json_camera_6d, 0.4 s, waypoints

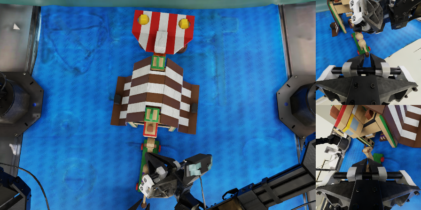R -22 143 598, -61 -55 58, 73 -9 68, 0. L -41 277 592, 44 -63 64, 86 50 -10, 14. Camera 678, 0 -20 -98
{"right": {"position": [-0.022, 0.143, 0.598], "rotation": [0.320, -0.832, -0.453, 0.729, -0.089, 0.679], "gripper": 0.000}, "left": {"position": [-0.041, 0.277, 0.592], "rotation": [0.259, -0.593, -0.762, 0.859, 0.502, -0.099], "gripper": 0.014}}

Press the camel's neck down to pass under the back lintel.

{"right": {"position": [-0.021, 0.141, 0.609], "rotation": [0.315, -0.827, -0.465, 0.742, -0.091, 0.664], "gripper": 0.000}, "left": {"position": [-0.041, 0.278, 0.592], "rotation": [0.259, -0.593, -0.763, 0.859, 0.503, -0.099], "gripper": 0.000}}
